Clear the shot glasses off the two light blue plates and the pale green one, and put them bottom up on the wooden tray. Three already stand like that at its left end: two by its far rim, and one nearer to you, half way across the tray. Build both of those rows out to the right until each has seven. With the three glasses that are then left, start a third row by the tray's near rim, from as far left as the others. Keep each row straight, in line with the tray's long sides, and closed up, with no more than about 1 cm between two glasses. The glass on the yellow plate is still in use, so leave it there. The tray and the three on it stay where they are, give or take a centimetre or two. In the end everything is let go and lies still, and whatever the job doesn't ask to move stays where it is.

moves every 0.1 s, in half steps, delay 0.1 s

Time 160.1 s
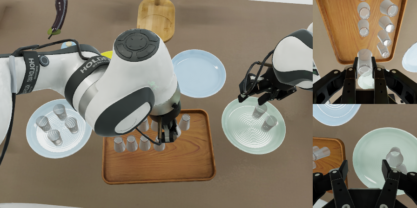C561 R564688352470596500595530506061e601569250 L511681329519598505499495600027e407571262

R543524477498496474500 L525534510487492523490
R539522479498496476500 L523530509489492521490
R537520482499496478500 L518528507489492519490
R537518482499496480500 L516526505491492519490
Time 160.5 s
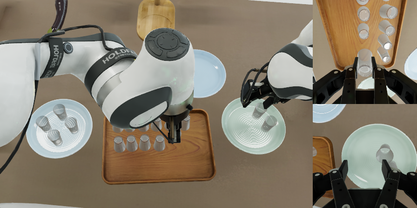C561 R567690351480598500598520506061e601569249 L512683330509599504499496600027e411573268

R537518482499496480500 L516526503491492517490
R537518482499496480500 L516526501491492517490
R533514484497496484500 L516524501491492513490
R527512484497496488500 L516522501493492508490
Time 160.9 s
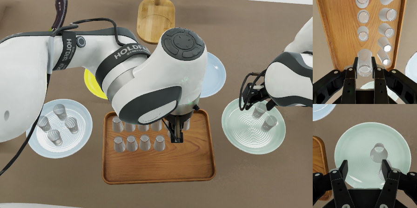C561 R569692350485599501599514506061e600569249 L512684330503600503499497600027e413573270

R525508486497496490500 L516518501492492506490
R525508486497496490500 L512518501492492506490
R523508486497496490500 L512516501492492506490
R523508486497496490500 L512516501494492506490
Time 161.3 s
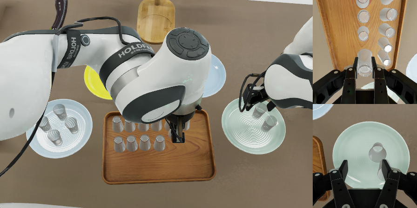C561 R570692350487599501599513507061e600569249 L512685330502600503498497600027e415574272

R517506487497498492500 L514516501494494504490
R511502491 L512514501496498502490
R506500494 L508510501
R502498496
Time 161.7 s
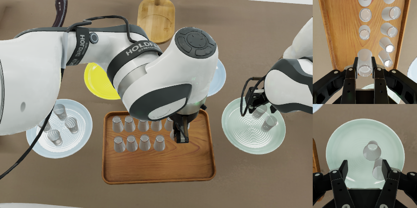C561 R572693349490600500599510507061e600569248 L514687330500600500496500600027e417575275

R500498496 L498498500
L494494498
L494492498
L494494498
